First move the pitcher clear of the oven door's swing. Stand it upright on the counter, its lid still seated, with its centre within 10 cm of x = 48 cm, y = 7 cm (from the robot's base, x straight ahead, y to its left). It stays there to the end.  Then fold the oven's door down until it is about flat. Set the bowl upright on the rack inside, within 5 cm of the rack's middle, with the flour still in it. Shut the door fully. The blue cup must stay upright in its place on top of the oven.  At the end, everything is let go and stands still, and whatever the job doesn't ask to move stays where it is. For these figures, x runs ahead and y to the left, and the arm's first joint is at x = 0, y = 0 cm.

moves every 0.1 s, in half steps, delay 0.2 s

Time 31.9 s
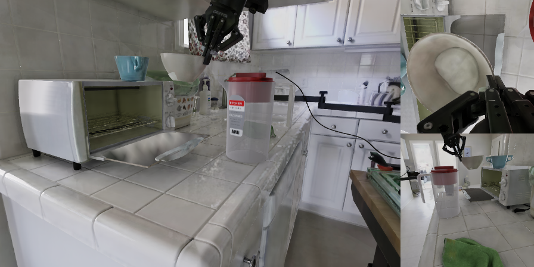C514 R506491393465592517581539455004e642405359

R447534461507520505496
R446544468508522506496
R440556465509526508496
R447548472507522508496
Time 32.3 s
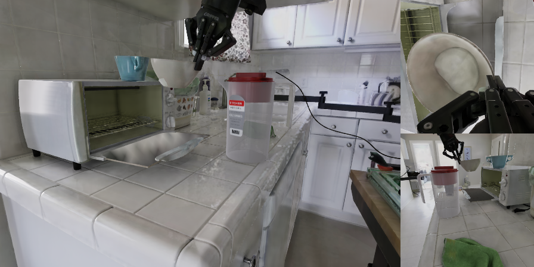C514 R501495384466591521577540451004e637405359

R445554473507522508496
R443556478506524510496
R441564475508528512496
R448554479506524510496
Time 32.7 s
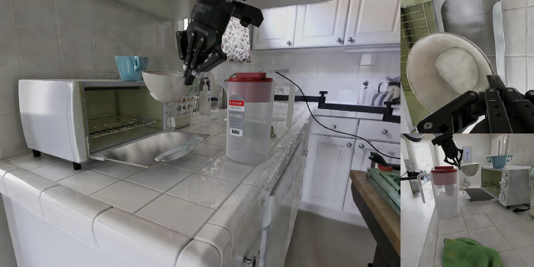C514 R496503377466590527572544445004e630406360

R439554484506522510496
R431546494506520510496
R429542501508518509496
R433540505507518508496
